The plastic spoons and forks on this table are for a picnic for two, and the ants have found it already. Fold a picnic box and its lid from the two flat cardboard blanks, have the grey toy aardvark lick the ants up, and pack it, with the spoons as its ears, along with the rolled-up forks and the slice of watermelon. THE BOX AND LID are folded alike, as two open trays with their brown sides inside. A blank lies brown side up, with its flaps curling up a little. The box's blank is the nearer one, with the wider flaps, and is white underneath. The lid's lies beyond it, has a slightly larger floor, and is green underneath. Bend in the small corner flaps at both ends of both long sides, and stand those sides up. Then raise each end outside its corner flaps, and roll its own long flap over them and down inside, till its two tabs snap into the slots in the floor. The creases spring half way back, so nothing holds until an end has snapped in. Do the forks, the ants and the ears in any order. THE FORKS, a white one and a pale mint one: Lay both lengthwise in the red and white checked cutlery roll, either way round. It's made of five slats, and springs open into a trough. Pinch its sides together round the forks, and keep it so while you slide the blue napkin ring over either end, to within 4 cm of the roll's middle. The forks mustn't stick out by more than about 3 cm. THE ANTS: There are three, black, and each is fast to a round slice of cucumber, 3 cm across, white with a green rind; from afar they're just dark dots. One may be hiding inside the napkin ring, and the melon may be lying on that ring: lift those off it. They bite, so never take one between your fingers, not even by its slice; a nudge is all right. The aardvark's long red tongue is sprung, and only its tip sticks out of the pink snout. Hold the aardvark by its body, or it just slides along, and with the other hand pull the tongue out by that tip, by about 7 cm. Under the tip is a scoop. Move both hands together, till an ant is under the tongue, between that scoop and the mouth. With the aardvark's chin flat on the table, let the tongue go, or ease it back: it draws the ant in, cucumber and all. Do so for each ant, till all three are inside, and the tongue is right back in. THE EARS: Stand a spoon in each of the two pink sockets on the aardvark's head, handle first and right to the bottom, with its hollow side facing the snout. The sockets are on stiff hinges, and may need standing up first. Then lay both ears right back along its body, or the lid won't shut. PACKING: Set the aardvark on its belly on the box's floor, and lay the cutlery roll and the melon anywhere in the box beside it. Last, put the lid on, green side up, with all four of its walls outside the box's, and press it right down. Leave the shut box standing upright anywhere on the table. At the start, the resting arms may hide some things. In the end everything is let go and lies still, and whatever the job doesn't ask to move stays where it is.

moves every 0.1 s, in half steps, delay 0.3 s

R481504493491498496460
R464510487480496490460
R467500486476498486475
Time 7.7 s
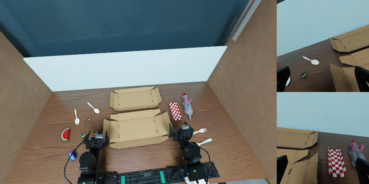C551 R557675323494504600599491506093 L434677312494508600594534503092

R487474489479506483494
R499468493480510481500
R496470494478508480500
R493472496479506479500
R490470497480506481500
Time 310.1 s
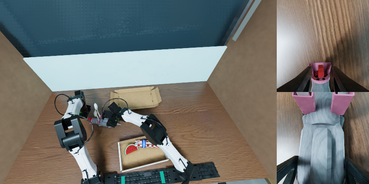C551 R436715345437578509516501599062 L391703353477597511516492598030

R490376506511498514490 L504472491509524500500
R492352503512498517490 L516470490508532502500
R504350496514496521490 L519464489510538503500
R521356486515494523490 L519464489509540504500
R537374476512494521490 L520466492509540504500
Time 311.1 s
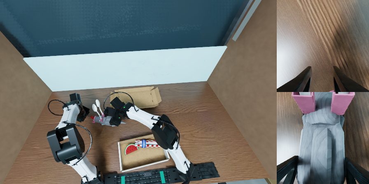C551 R449696338443581508517502598062 L394696347478594525543487589030

R528444456509480522490 L514472498510532503500
R545446444507478521490 L519472494510538503500
R524446461507480521490 L513472502511530501500
R521448461507480521490 L513472502511530501500
R529456454505478521490 L517474497511532501500
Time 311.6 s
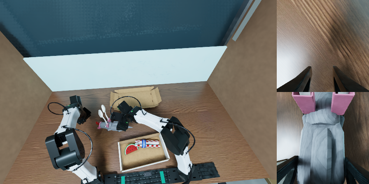C551 R461697329443582504512503599062 L398695343482594528559487580030

R546462443505476518490 L521472493510536503500
R524458461506480519490 L513470502513528502500
R523458458506480519490 L513470502513530502500
R532464449505478518490 L516474499511532501500
R548470439501478516490 L521474495511536501500
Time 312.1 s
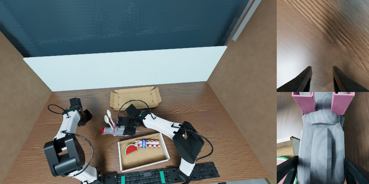C551 R473695319442581500504503600062 L403694339486594532574489566030

R529468454503480517490 L515474501511528501500
R527468455504480520490 L517474497511530501500
R534470450502478519490 L521476493509534500500
R546472438502476519490 L526476488510538498500
R547470436504476520490 L529474487512540499500
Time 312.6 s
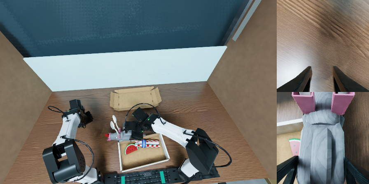C551 R483694311442581496498503600062 L406692337490593534583489554030

R545472435504474520490 L529476487512540499500
R545474435502474519490 L529476487512540499500
R544478437502474519490 L529474487512542499500
R544478437503474521490 L530474488512542499500
R544478437503474521490 L529474490512542499500
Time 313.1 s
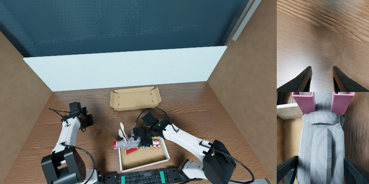C551 R498693299443581490490505599062 L412691332497593538594489534030

R534502445505476522490 L532474489512544499500
R525526454505478522490 L534476486512546499500
R515536461504480520490 L532476489513542497500
R501516476504484520490 L535474488514546498500
R486492488503486521490 L539472484515552496500
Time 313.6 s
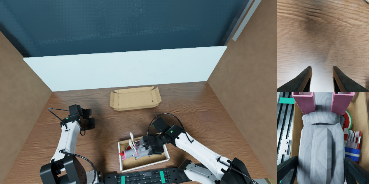C551 R510694289443581486482505598062 L417689327504592539599490513030

R478482496503490521490 L546472480517556497500
R478482496501490521490 L547470481518558495500
R478482496499492520490 L547470481518560495500
R479482494499492520490 L547470481518560495500
R479484494500492518490 L547470481521560495500
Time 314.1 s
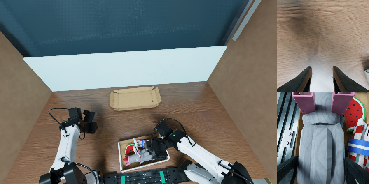C551 R514699285443581484478504597062 L424688321515591538598490485030

R480484495500492518490 L549468482521560495500
R480484495500492518490 L546458487525562495500
R480484495500492518490 L546448494529562496500
R480484495500492518490 L545448495529560495500
R480484495500492518490 L545448495530560493500
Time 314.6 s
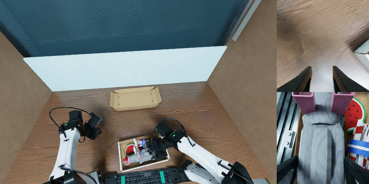C551 R513699285443580484477503597062 L433685314529590533587490452030

R483486494499494515490 L545452495529558492500
R485486495497494514490 L542452496529558492500
R485488495497496514490 L542454496528558489500
R485488495497496514490 L540456500528554489500
R485488495498496513490 L529460510526540488500
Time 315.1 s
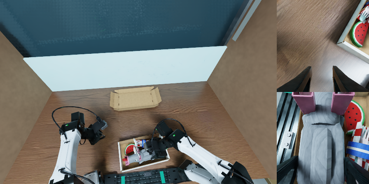C551 R513699286442579484476502597062 L441684307542588523564489424030

R486488493498496513490 L524462514523532489500
R486488493498496513490 L522462513523528489500
R485488495498496513490 L522462513521526488500
R487490494498496513490 L520462514521522488500
R487490494498496513490 L517462515519520489500
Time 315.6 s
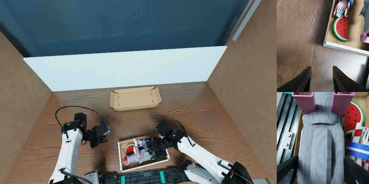C551 R513699286441579484476502597062 L448682301550586513540491409030

R486490493498494513490 L513464520519514489500
R485488495498496513490 L507464526518508491500
R481484497498494513490 L506466528516502490500
R479480498500494513490 L505466527514500489500
R478478500500492513490 L505468527514500489500
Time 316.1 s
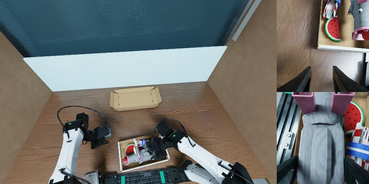C551 R513699285441579484476502597062 L450681299552585509528493404030

R478478500500494513490 L505468527514500489500
R478478500500494513490 L505468527513500491500
R478478500500494513490 L505468527513500491500
R478478500500494513490 L503468526513498491500
R478478500500494513490 L503468526513498491500
R479480501500494513490 L503468526513498491500
R481480502501494512490 L503468526513498491500
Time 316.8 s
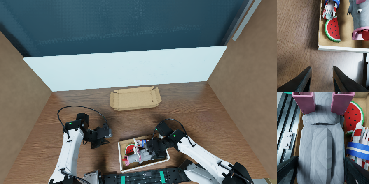C551 R512698285440579484476502597062 L450681299553585509526494404030

R483482503499494511490 L503468526513498491500
R483482503500496509490 L503468526513498491500
R483482503500496509490 L503476521511500492500
R485480504502496510490 L503484513506500492500
R483480503502496510490 L501492507
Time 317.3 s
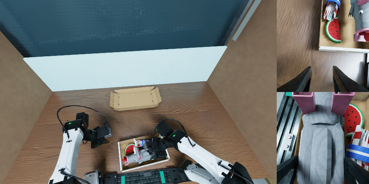C551 R512698285440578483475502597062 L451680300553584511526496404030

R483480503502496510490 L497494505
R485480504502496510490 L497496505
R485480504502496510490 L496496504
R483480503502496510490 L496496504
R483480503502496510490 L496496504
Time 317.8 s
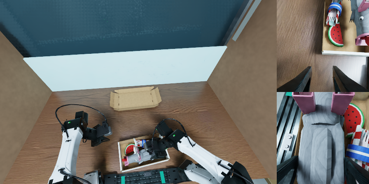C551 R512698285440578483475502597062 L451678302556582513525498403030

R485480504502496510490 L498496504
R485480504502496510490 L498496504
R483480503502496510490 L498496504
R483480503502496510490 L496496503
R485480504502496510490 L496498503
R485480504502496510490
R485480504502496510490
R483480503502496510490
R492508507500492509490
R499538511498490508490
R502562505497490505490
R506572492496490503490
R508556484495492502490
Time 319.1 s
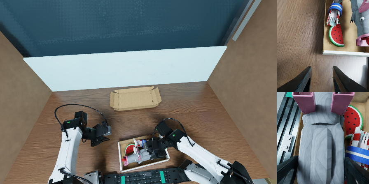C551 R511699286438577483474501597062 L451678302556581513526498403030

R506546483495496502490
R504540487494498504490
R505540485492498503490
R506536483491498500490
R504530482493498501490
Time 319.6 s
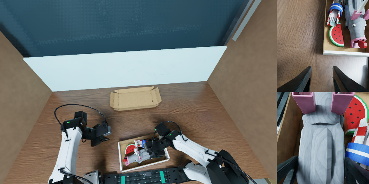C551 R511709288438577482470499596062 L451677302557581514526498403030

R504522484493498501490
R505522485493500501490
R505524485493500501490
R506522483493498501490
R507518481491498500490
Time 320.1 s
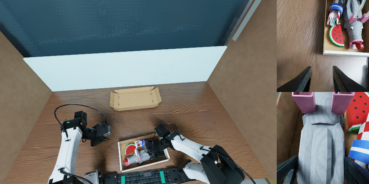C551 R511714288438576482470499595062 L451677302557581514526498403030

R506512483493498501490
R504506487
R504500488496500503490
R502500487
R502500487
